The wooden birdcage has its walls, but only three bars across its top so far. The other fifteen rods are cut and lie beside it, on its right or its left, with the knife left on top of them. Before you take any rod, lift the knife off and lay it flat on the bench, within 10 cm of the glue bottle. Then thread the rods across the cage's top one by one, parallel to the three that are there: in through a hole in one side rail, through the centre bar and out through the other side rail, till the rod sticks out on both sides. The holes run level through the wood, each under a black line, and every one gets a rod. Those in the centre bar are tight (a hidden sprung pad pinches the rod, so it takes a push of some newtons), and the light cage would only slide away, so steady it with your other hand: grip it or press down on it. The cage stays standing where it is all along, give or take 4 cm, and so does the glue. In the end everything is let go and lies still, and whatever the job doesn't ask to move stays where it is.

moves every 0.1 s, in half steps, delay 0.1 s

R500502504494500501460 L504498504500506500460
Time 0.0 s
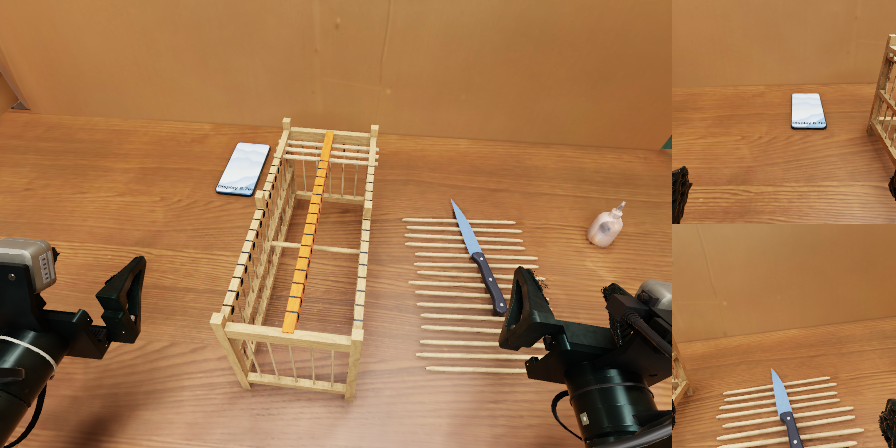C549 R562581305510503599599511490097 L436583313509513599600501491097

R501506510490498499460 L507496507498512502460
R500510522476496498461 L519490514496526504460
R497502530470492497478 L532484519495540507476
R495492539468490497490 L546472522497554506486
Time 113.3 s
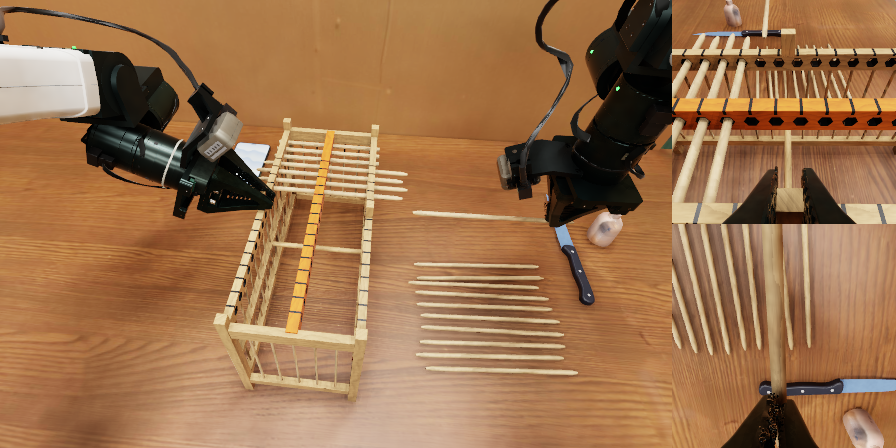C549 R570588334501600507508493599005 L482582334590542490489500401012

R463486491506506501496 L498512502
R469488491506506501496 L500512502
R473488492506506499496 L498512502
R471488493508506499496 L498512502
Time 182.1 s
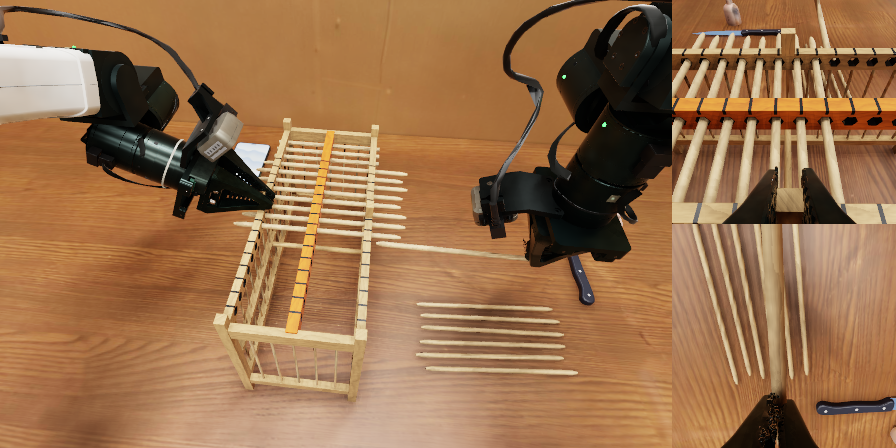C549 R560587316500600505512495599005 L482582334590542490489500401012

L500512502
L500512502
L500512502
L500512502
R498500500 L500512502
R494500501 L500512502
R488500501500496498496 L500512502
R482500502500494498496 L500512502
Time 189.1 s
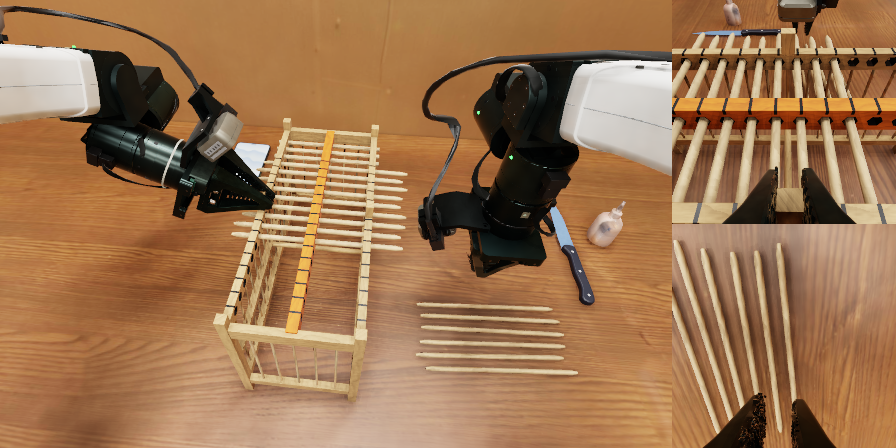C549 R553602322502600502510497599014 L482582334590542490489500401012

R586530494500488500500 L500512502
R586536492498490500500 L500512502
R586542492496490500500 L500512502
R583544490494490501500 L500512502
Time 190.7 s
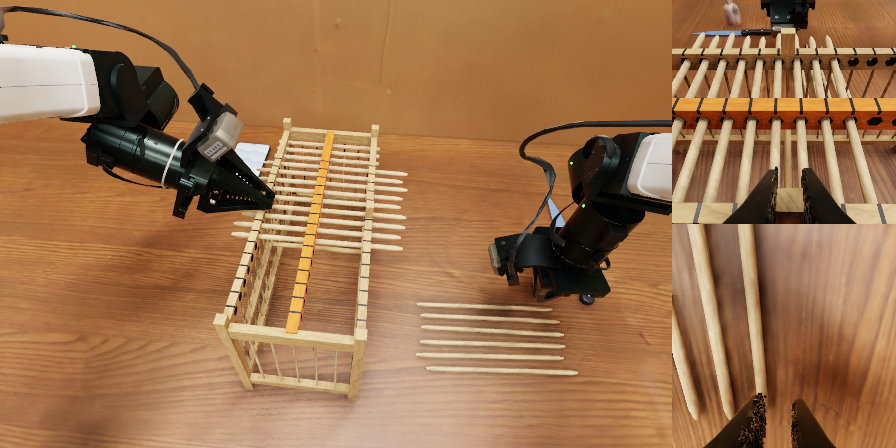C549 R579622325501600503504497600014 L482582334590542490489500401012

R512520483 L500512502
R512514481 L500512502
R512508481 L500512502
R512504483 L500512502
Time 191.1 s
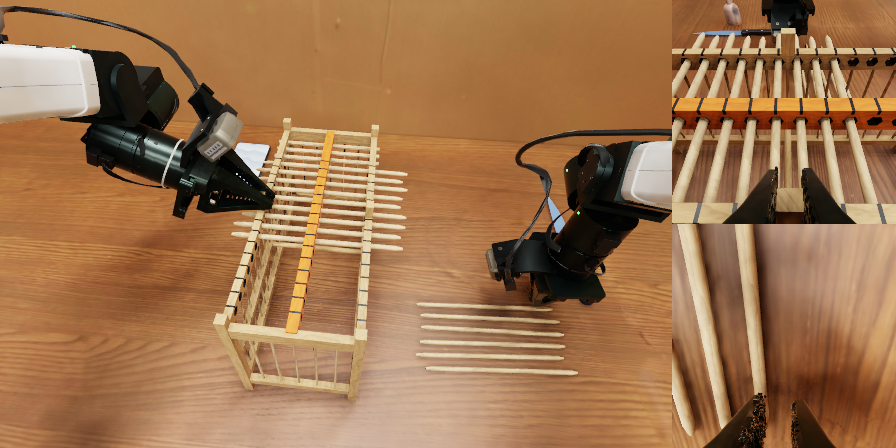C549 R579624325501600502504498600014 L482582334590542490489500401012

R513502485 L500512502
R513502485 L500512502
R513502485 L500512502
R511500489 L500512502
R505498493 L500512502
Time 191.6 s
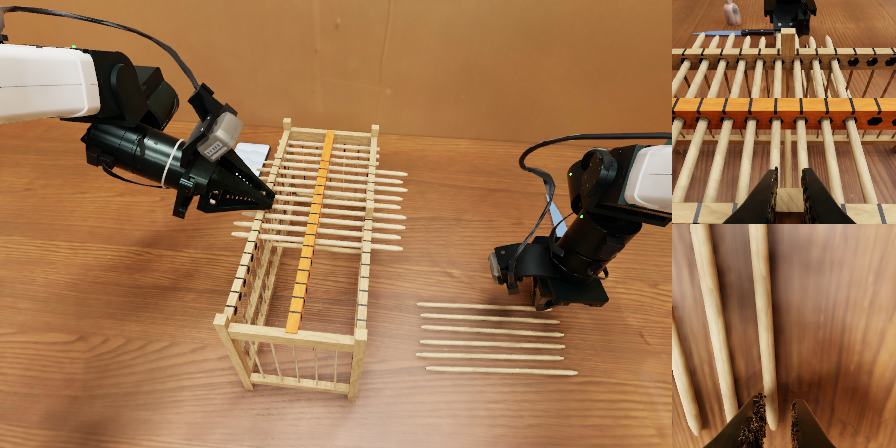C549 R580625323501600501504499600014 L482582334590542490489500401012

R504496498 L500512502
R502494500 L500512502
R502492502 L500512502
R500492504 L500512502
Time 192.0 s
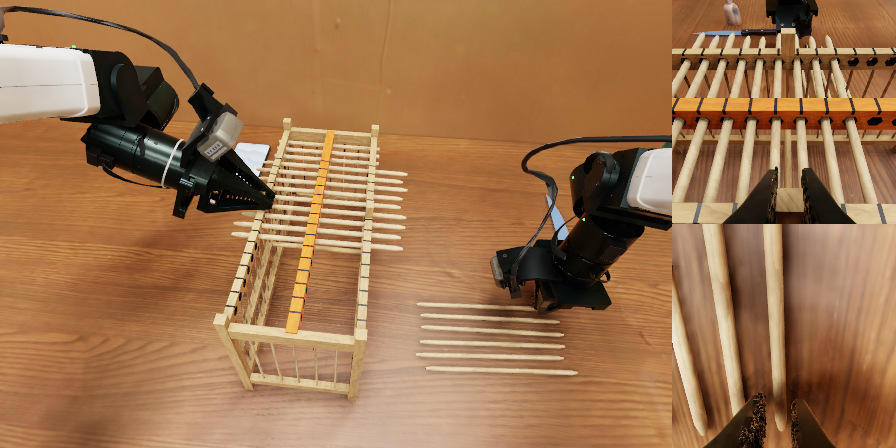C549 R580625323500600501503499600014 L482582334590542490489500401012

R500494504 L500512502
R502494504 L500512502
R500494504 L500512502
R500494502 L500512502
R500494502 L500512502
L500512502
L500512502
L500512502
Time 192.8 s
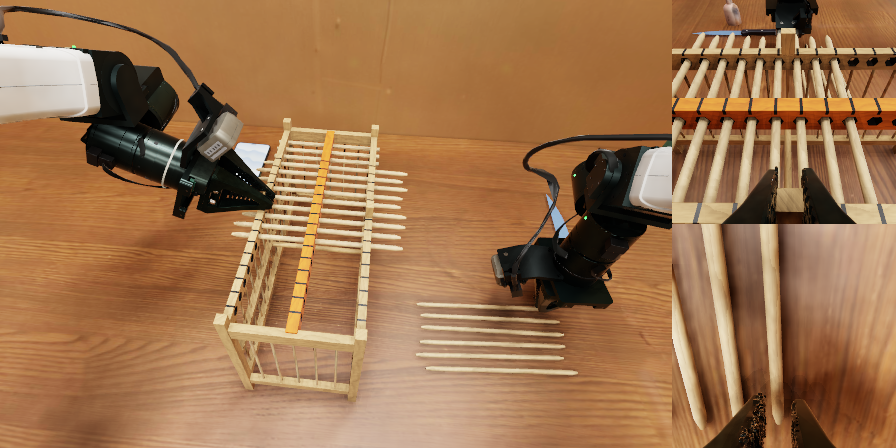C549 R580625323501600502503498600014 L482582334590542490489500401012

L500512502
R500506500498500500500 L500512502
R500512498496500502500 L500512502
R500512498 L500512502
R500518498 L500512502
R500524496494500503500 L500512502
R497524494492500503500 L500512502
R497524492492500503500 L500512502
R497524492492500503500 L500512502
R497522494492500503500 L500512502
R497522494492500503500 L500512502
R497522494492500503500 L500512502
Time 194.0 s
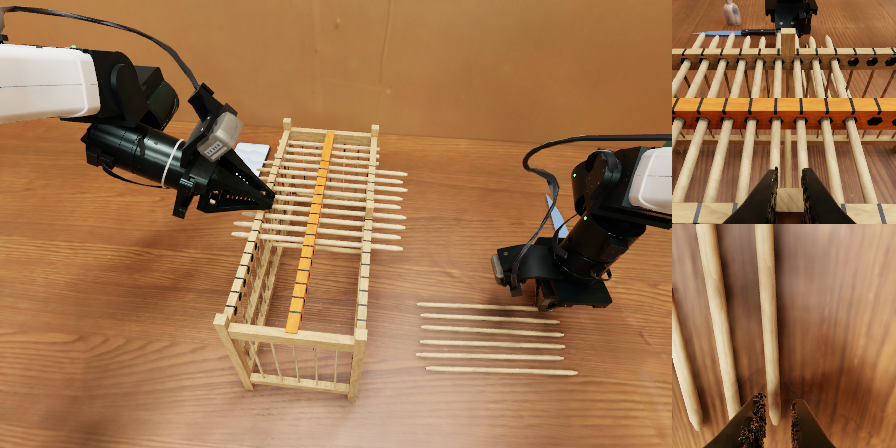C549 R580626323501600501503499600014 L482582334590542490489500401012

R500516496 L500512502
R500506500 L500512502
L500512502
R502498504 L500512502
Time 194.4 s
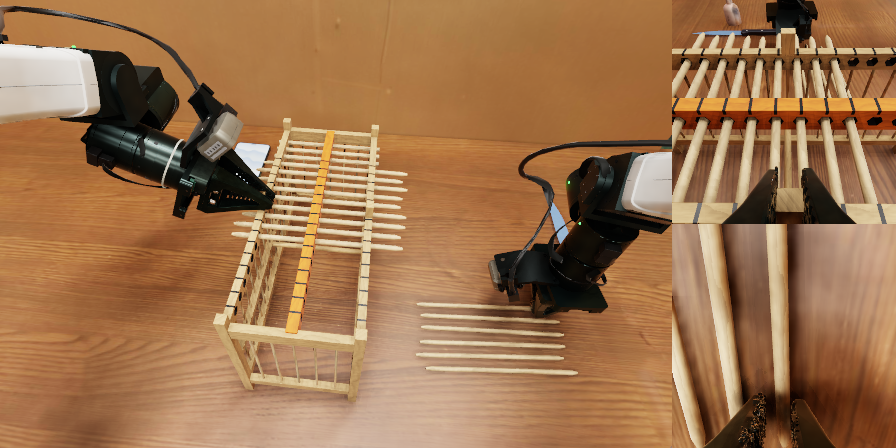C549 R580628323500600499503501600014 L482582334590542490489500401012

R502498504 L500512502
R502498504 L500512502
R502498504 L500512502
L500512502
L500512502
L500512502
L500512502
L500512502
R498500500500500500486 L500512502
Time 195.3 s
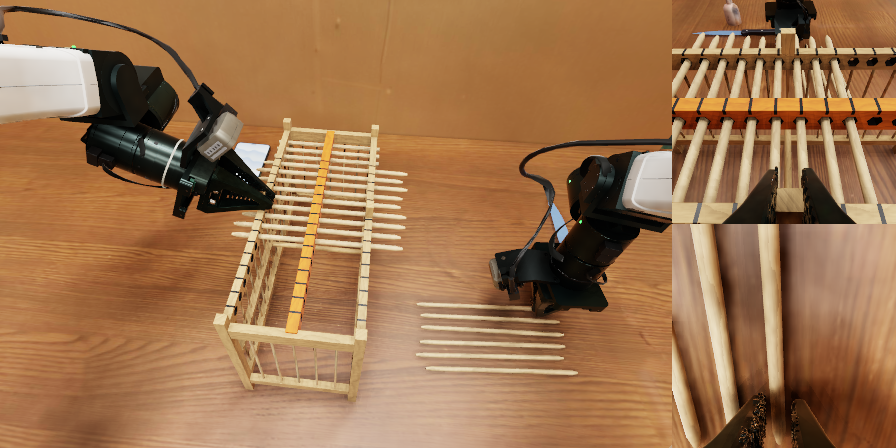C549 R580628323500600499503501600014 L482582334590542490489500401012

R500500500500500500486 L500512502
L500512502
L500512502
L500512502
R501478508508500497496 L500512502
R503458516516500497496 L500512502
R506434522522500494496 L500512502
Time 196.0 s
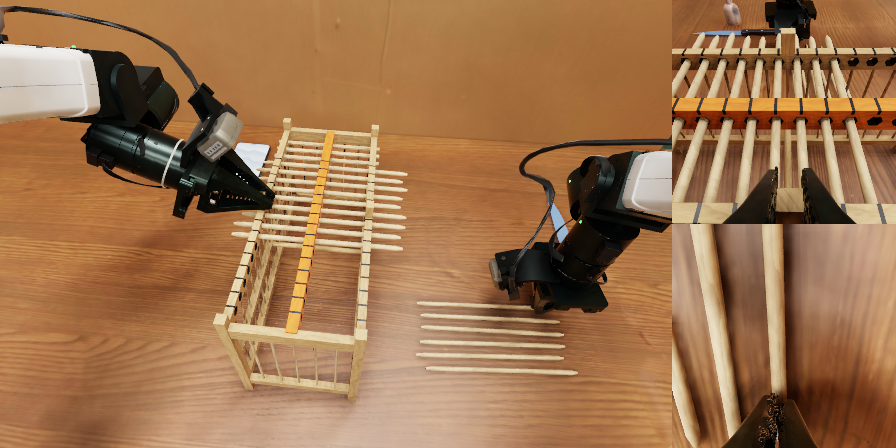C549 R580627323500600499503501600005 L482582334590542490489500401012

R506414524527500491496 L500512502
R498404504520502494496 L500512502
R486402479506502497496 L500512502
R476392458498506500496 L500512502
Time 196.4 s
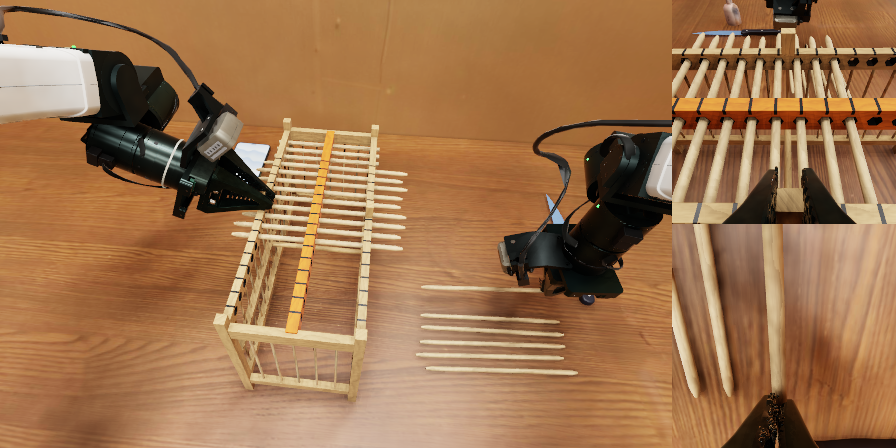C549 R580615323502600506503494600005 L482582334590542490489500401012

R474382454496508500496 L500512502
R470374455498510500496 L500512502
R468374457498508500496 L500512502
R461400467502508500496 L500512502
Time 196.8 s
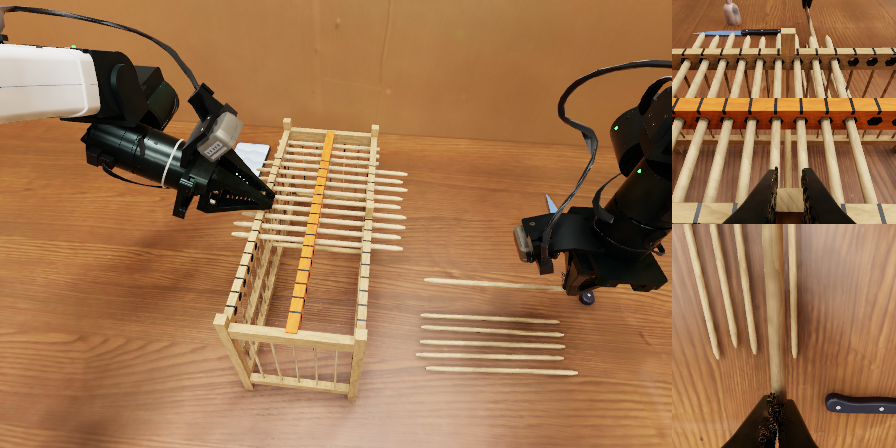C549 R576597313499600497507503600005 L482582334590542490489500401012

R454426480508506499496 L500512502
R447456493510506499496 L500512502
R450474499510506499496 L500512502
R456482500510506499496 L500512502
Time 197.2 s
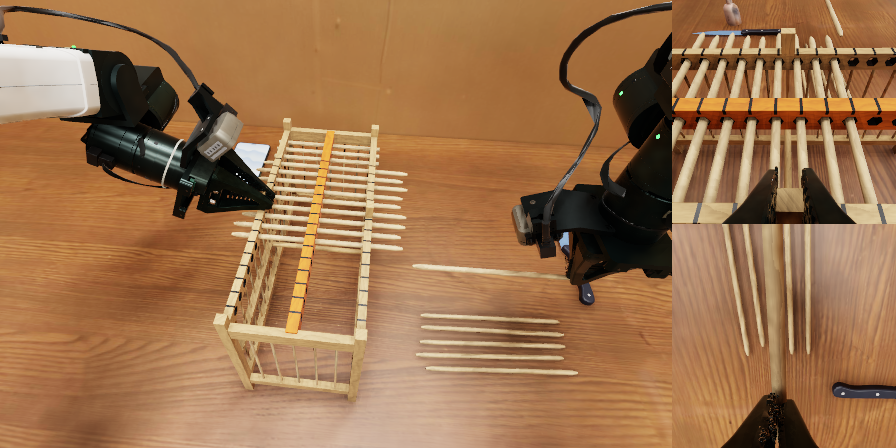C549 R568588312500600500508500600005 L482582334590542490489500401012

R470486497508506499496 L500512502
R473490492506506499496 L500512502
R475494492506506499496 L500512502
R473496492504504500496 L500512502
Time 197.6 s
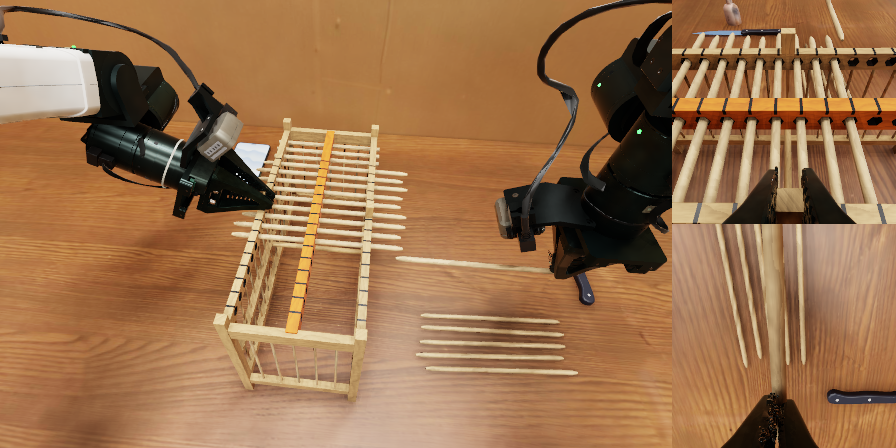C549 R565587313500600502509498600005 L482582334590542490489500401012

R479498490 L500512502
R479498490502506500496 L500512502
R479498490504506500496 L500512502
R477500490504506500496 L500512502
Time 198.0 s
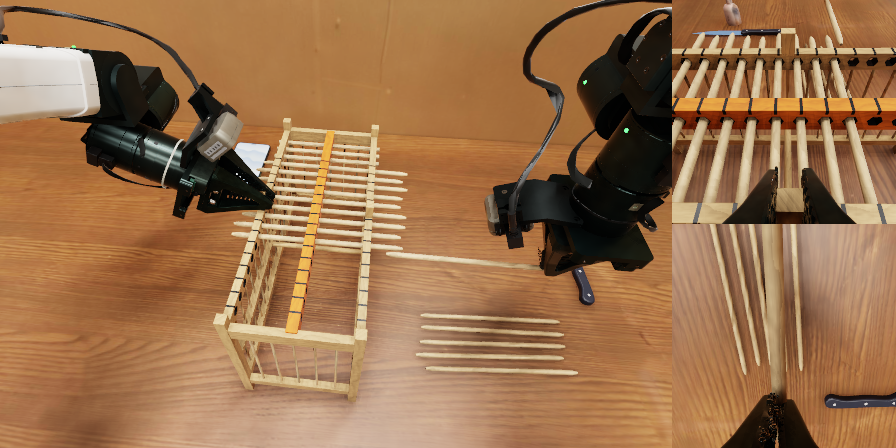C549 R562587313500600503511497599005 L482582334590542490489500401012

R483500488 L500512502
R489500487 L500512502
R493500487 L500512502
R493500489 L500512502
